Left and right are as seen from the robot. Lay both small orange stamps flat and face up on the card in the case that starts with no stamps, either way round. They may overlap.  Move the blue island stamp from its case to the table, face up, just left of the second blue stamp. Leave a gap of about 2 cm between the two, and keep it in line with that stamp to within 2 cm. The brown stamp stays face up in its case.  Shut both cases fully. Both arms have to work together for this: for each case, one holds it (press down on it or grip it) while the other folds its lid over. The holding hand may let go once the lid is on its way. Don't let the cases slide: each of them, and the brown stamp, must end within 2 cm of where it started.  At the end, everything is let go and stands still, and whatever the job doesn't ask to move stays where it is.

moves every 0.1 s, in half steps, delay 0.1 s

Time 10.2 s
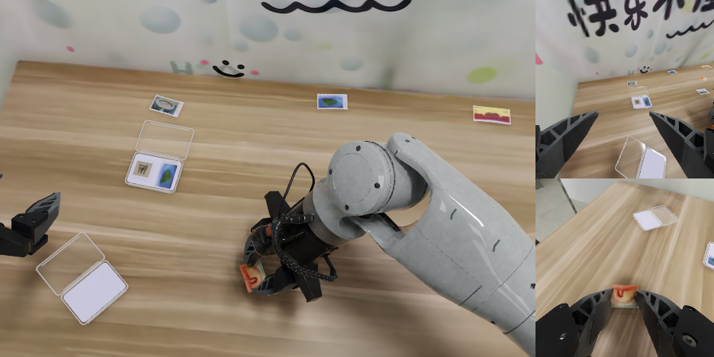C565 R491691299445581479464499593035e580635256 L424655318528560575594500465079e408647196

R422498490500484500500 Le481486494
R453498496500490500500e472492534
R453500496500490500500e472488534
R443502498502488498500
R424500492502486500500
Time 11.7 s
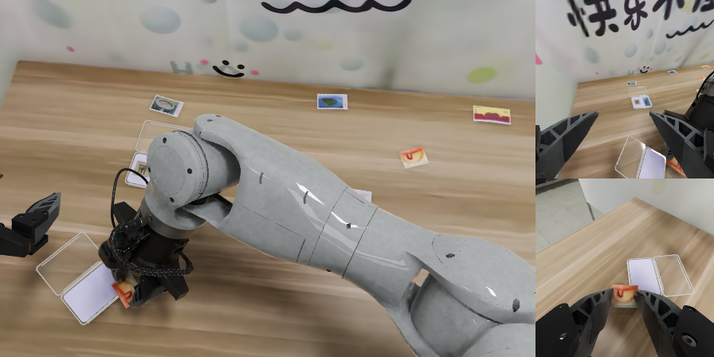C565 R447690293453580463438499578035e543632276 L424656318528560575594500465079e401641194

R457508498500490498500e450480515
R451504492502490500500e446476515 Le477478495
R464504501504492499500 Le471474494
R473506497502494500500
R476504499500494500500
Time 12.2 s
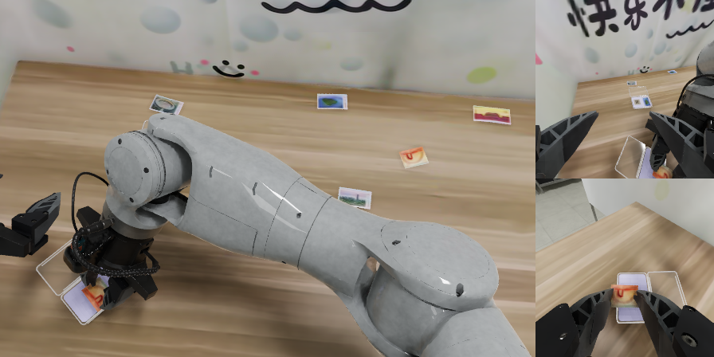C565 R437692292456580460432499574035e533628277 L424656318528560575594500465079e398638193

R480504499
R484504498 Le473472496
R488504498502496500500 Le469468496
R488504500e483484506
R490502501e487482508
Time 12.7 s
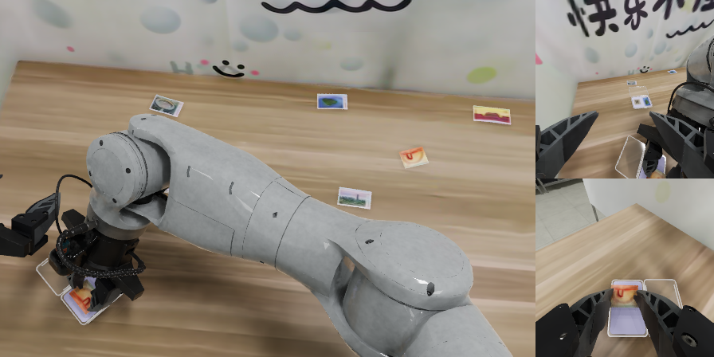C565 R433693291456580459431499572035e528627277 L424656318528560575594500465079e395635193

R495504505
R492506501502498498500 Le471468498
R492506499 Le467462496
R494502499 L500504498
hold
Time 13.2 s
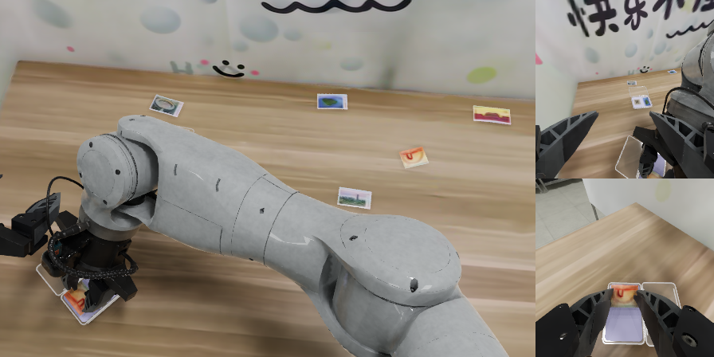C565 R432694291457581459430500572035e526626278 L424656318528560575594500465079e392632192

hold
hold
hold
hold
hold
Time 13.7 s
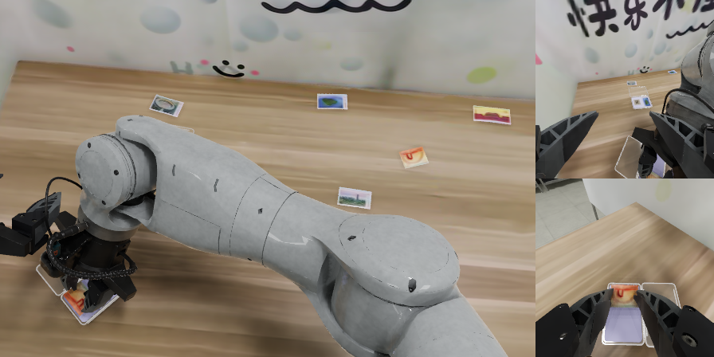C565 R432694291458581459430499571035e525626278 L424656318528560575594500465079e392631193

hold
hold
R500504502
R500508502
R500514502
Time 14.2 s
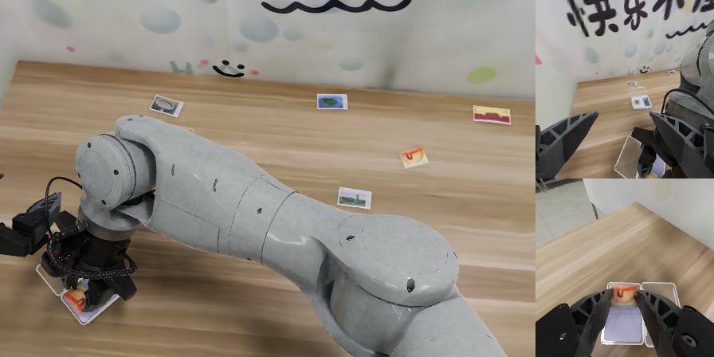C565 R432694292458581459430499571035e525626278 L424656318528560575594499465079e392631193

R500516500498498500500
R500514498
R500510498
R499504496500500500514
R499502496500500500509
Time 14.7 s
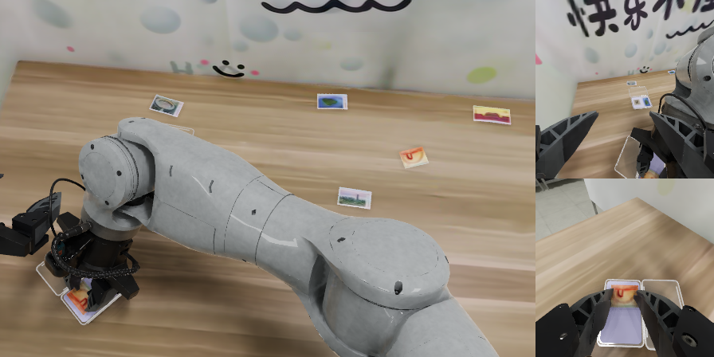C565 R432697292458581459429499570043e523626277 L424656318528560575594500465079e392631193

hold
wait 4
R500498502
R500492502
R500488500
R500474502e512482515
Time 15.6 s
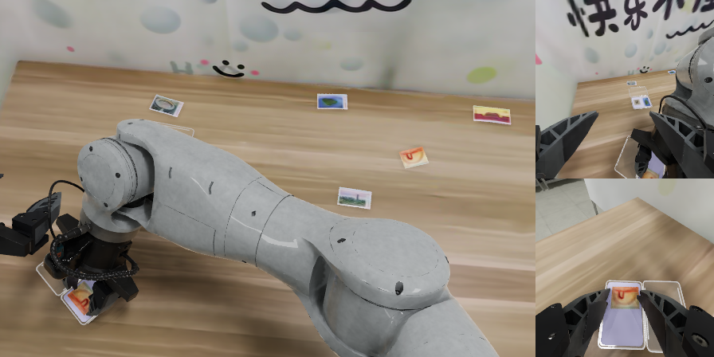C565 R432695291458580458429500571044e524625278 L424656318528560575594500465079e392631193

R500462502e514478516
R503478508
R500492502
hold
hold
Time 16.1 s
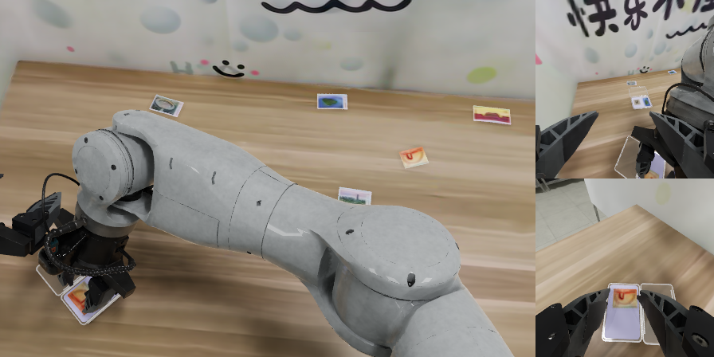C565 R432692291458581459429500571044e526623279 L424655318528560575594500465079e392631193

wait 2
R504496512500506502507
R509494519500510502507
R519490538500520500500
R525488549498528502500
R530488561500532502500
R535492564500534502500
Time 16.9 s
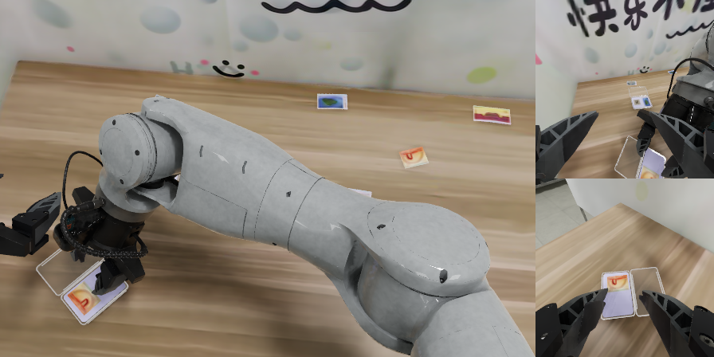C565 R438689303449580469447499585051e534624280 L424655318528560575594500465079e392631193

R521496540498522502500
R523500539498524502500
R525500553500532502500
R524502541500522502500
R521500540498522502500
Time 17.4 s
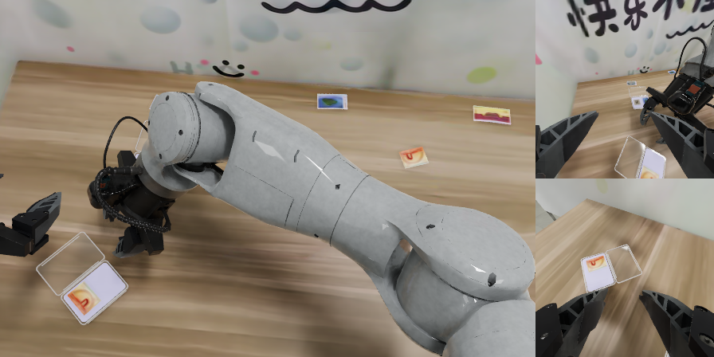C565 R444689314443580481466498594051e542626280 L424655318528560575594500465079e392631193

R527498553498530502500
R524500541498522502500
R521502540498522502500
R528504555500532502500
R524504541500524502500e512518486
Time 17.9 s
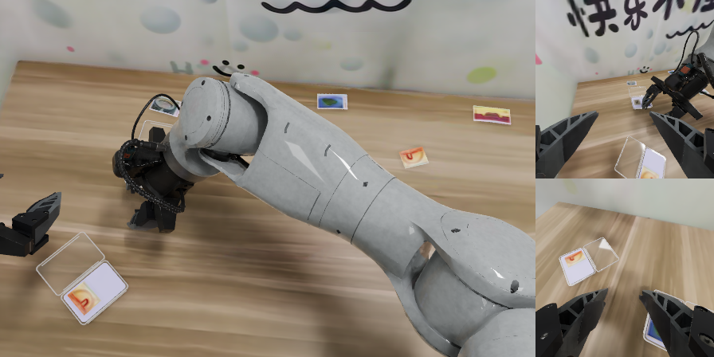C565 R450689327438579496491498600051e546628278 L424655318528560575594499465079e392631193

R518506532498520502500e506518487
R517508536498522502500
R521508538498520502500
R515508524498514500500
R513510518500512500500
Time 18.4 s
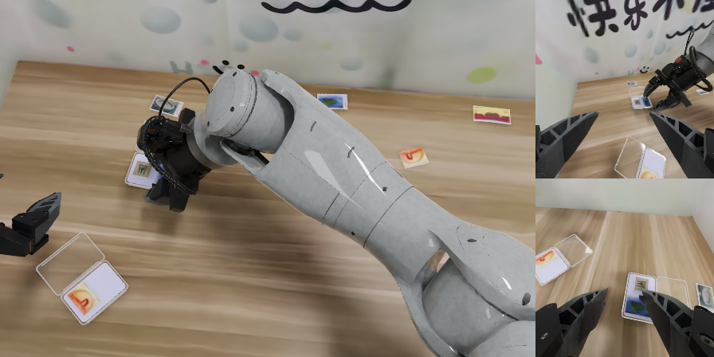C565 R455690336438578506508499600051e548631276 L424655318528560575594500465079e392631193

R510512517500510502500
R510512515498510500500
R508510515498508500500
R506508511500506502500
R501506508500506502500
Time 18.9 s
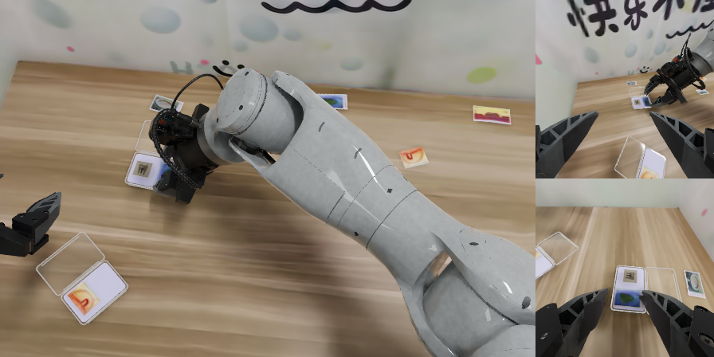C565 R457693340438578511515499599051e549632275 L424655318528560575594500465079e392631193

R501504504
R501506504
R503510506500504500500
R501508506
R498506500
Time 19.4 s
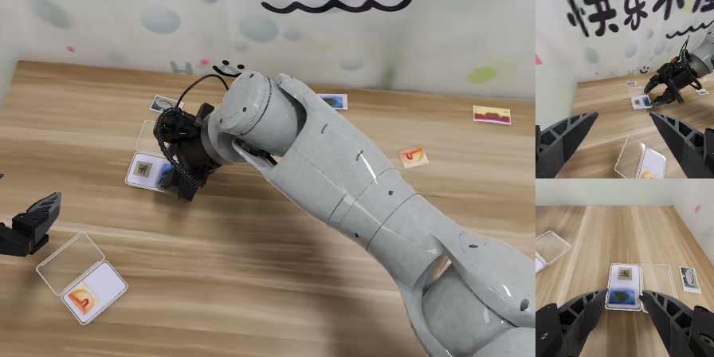C565 R458694341438578512518499598051e548632275 L424655318528560575594500465079e392631193

hold
R496500499
hold
hold
hold
hold
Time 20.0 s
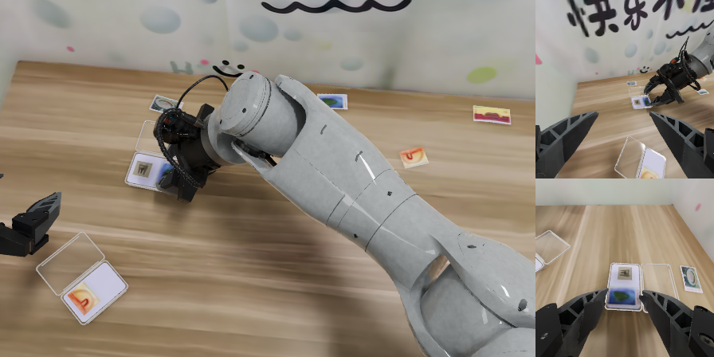C565 R458694341438577512518499598051e548633275 L424655318528560575594500465079e392631193

hold
R500506500500502500500
R500510500
R500508498
R500508500
R500510500
R500512498
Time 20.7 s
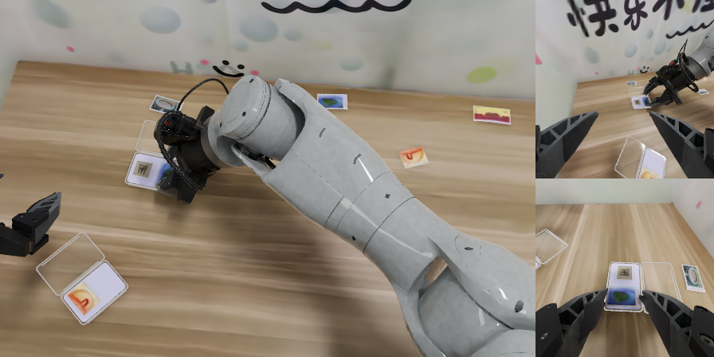C565 R458696341438577513519499598051e547633274 L424655318528560575594500465079e392631193

R500512498
R500514498
R500514498
R500500500
R500500500
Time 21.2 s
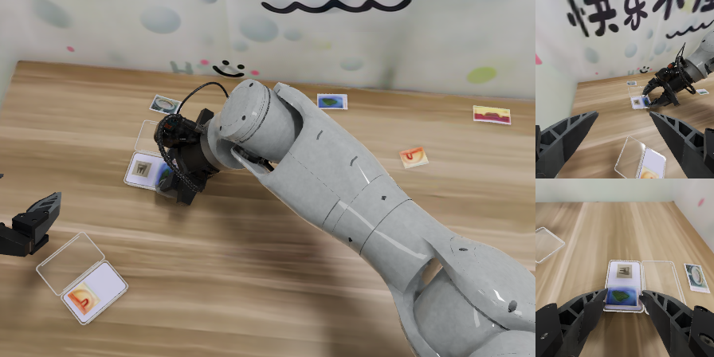C565 R457698342437577513519499598051e547633274 L424655318528560575594500465079e392631193

hold
hold
R502502500500500500490
R502502500500500500490
R502502500500500500495
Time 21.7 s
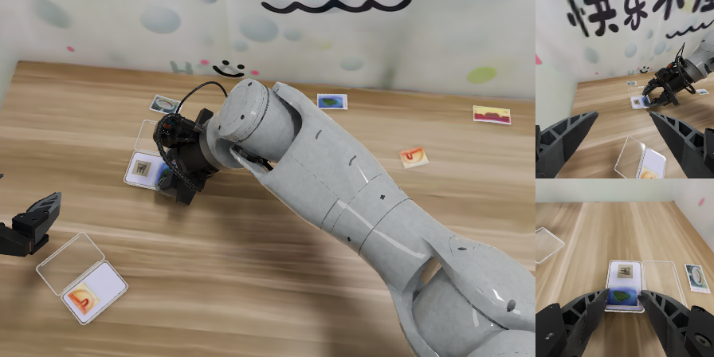C565 R457698342437577513519499598043e547633274 L424655318528560575594500465079e392631193

hold
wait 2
R502494500
R502484500
R500470500
R496456503
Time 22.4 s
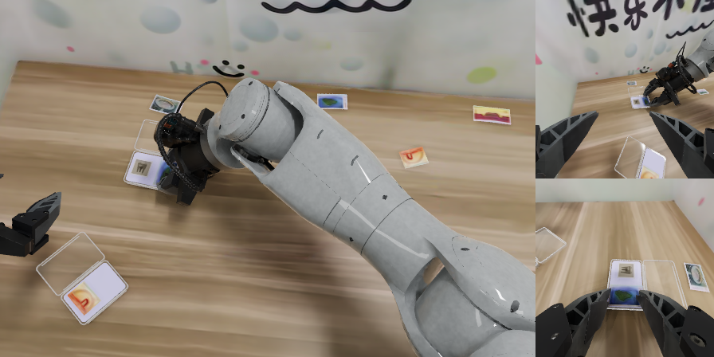C565 R457695341438578512519499598042e547633274 L424655318528560575594499465079e392631193

R497466504
R499484504
R500496502
R498496500
R498494500
R498496500
